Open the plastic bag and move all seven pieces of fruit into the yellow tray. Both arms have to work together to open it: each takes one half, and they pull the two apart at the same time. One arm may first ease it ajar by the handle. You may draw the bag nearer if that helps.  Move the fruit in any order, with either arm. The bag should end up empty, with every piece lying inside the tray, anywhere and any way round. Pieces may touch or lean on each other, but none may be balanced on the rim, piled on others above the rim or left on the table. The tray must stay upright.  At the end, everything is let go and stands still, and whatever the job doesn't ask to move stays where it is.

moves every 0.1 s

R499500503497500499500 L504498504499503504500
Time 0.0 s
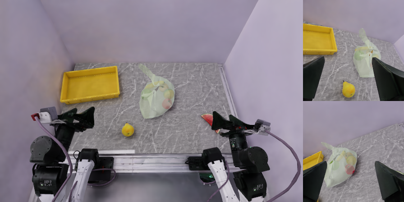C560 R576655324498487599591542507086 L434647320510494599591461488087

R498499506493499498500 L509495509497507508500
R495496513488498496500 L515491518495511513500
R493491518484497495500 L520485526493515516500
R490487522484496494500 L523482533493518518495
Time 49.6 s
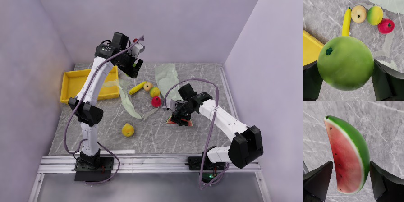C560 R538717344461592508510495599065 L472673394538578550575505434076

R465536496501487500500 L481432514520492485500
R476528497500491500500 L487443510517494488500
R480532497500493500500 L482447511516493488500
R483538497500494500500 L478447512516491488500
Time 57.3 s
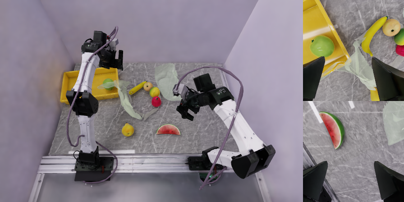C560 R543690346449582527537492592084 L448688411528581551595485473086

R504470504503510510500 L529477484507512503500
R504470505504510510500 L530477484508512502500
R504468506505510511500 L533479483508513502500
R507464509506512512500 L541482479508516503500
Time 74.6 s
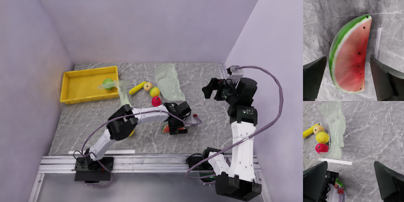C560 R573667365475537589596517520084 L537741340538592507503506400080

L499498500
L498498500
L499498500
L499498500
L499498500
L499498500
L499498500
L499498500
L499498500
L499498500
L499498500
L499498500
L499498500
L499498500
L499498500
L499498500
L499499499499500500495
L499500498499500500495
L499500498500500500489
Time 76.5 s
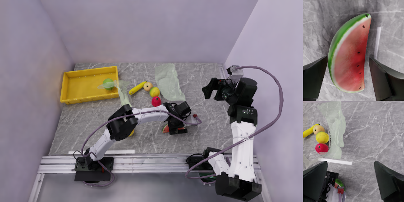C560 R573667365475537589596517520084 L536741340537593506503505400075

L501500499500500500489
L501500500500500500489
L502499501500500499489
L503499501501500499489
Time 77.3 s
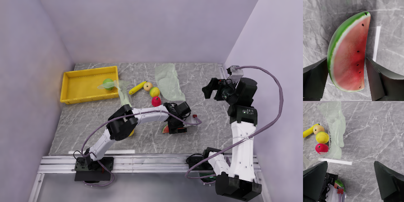C560 R573667365475537589596517520084 L536741340537593506503505400065

L503499501500500499504
L503499501
L503499501
L503499501
L503499501
L503499501
L502499502
L502499501
L502499501
L502499501
L502499501
L503499501
L502499500
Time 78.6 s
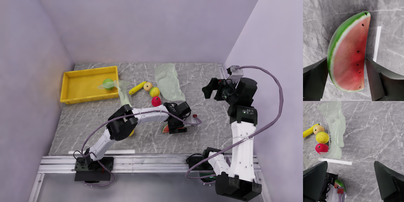C560 R573667365475537589596517520084 L536740340537593507504506400065

hold
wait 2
L497496498499501501500
L494491496498501502500
L493478496498501503500
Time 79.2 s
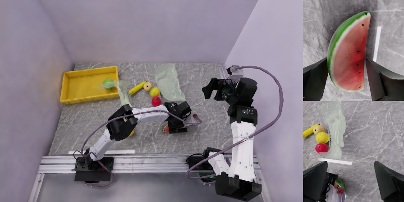C560 R573667365475537589596517520084 L536740340536593506504505400065

L493466495498501503500
L498457497500501500500
L500454499501501498500
L498465498
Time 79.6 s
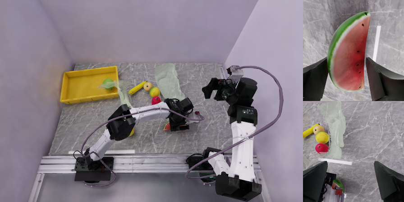C560 R573667365475537589596517520084 L537732341536593506504505400065

L496472497
L495479497
L495483496
L496483497
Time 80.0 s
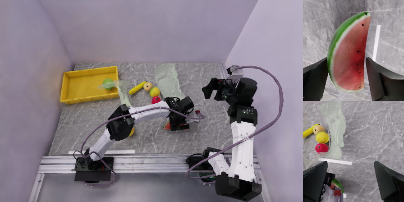C560 R573667365475537589596517520084 L537730340535593506503505400065

L497483498
L498484498
L499488499
L499496499
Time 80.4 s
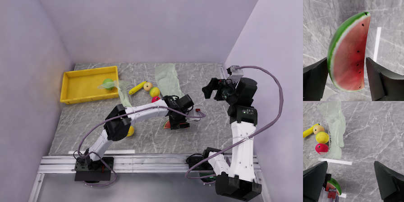C560 R573667365475537589596517520084 L536724340538592507504506400065

L499504499
L500506499
L500506499
L500506499
L501506499
L500506499
L501506499
L500506499
L500505499
L500505500
L500505500
L492498502499498501500
L483490504498497502500
L470474510498495502500
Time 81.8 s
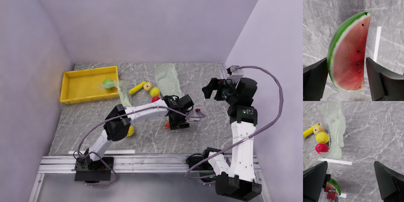C560 R573667365475537589596517520084 L535724340537593506503506400065

L458459514498493503500
L450442521499491501500
L460445518501493499500
L463438517502493497500
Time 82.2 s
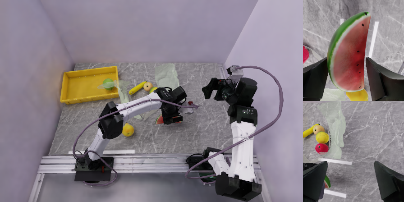C560 R573667365475537589596517520084 L524716345533594507511504401065

L464438517503493496500
L457435522503492496500
L449435529504490495500
L459447523503492495500
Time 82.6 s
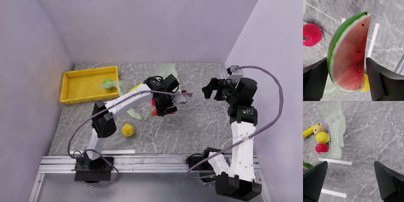C560 R573667365475537589596517520084 L514702352534593512519505402065

L457451521504492495500
L461459517504494495500
L459463519504493495500
L457462522505492495500
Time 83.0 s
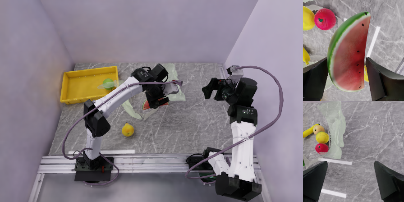C560 R573667365475537589596517520084 L503694359536592516526507404065

L455465523505492495500
L456468522505492495500
L457470521505493495500
L457472521506492495500
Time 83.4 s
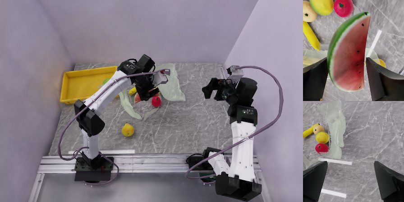C560 R573667365475537589596517520084 L491689367537590523535509407065

L456475520506492495500
L456477520506492495500
L456480520506493496500
L457482522506493496500
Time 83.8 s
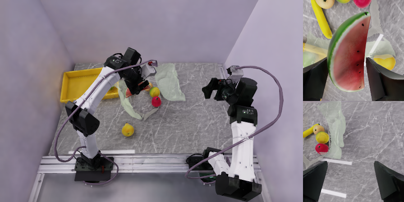C560 R573667365475537589596517520084 L478685374536588529544512411065

L458484523506493496500
L458485523506492495500
L458484523507492495500
L458484523508492495500
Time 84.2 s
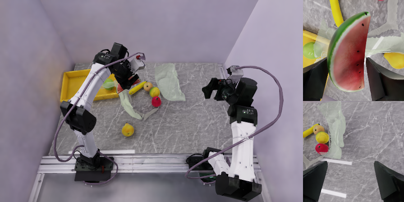C560 R573667365475537589596517520084 L465684381535587534552512416065

L459485523508492495500
L459486523508492495500
L459486524508492495500
L459489524508492496500
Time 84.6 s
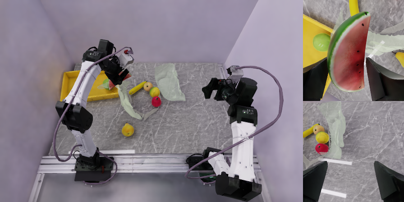C560 R573667365475537589596517520084 L452683388533585541561514422065

L460491525507493496500
L460494527507493496500
L473495521505495497500
L473498524505495497500
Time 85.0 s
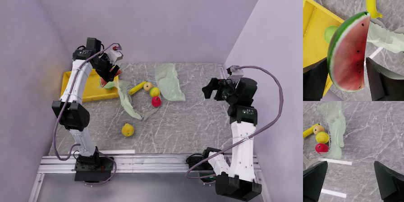C560 R573667365475537589596517520084 L440684393531583545567514427065

L472498526505494497500
L465498529506493497500
L469496524506493497500
L469500524505494498500
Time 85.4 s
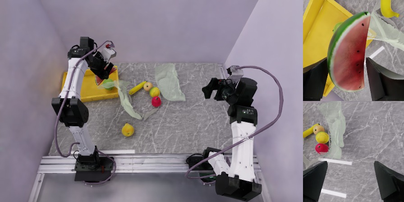C560 R573667365475537589596517520084 L431687399529583548572514432065

L471502524505494497500
L466505528505493497500
L471503523505494498500
L470506523504494498500
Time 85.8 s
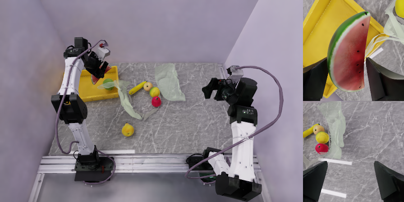C560 R573667365475537589596517520084 L422691404527583549577512437065

L472507523504495498500
L468511527504494498500
L463519527502492498500
L463524525501492498500
